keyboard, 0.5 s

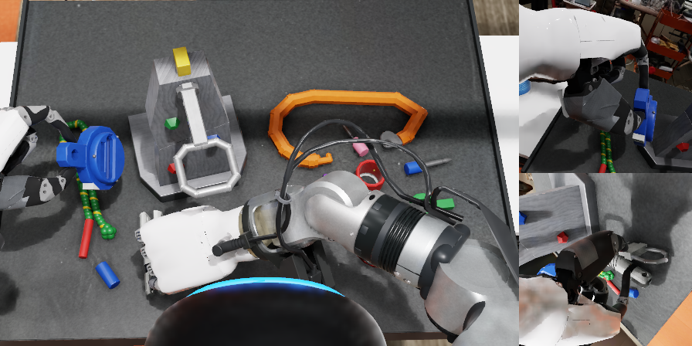R -61 820 261, -11 96 26, -92 0 -39, 29, tips 5 78 183, -5 124 179, -14 82 116, -32 84 115, -51 89 116. L -182 712 347, 76 60 26, 3 37 -93, 25, tips -2 -77 183, -12 -121 179, -21 -81 116, -38 -83 114, -56 -87 113. Camera 861, 3 91 42, 100 -3 0

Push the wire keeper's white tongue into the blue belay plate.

R> a1 f11 w3 x3 L> x25
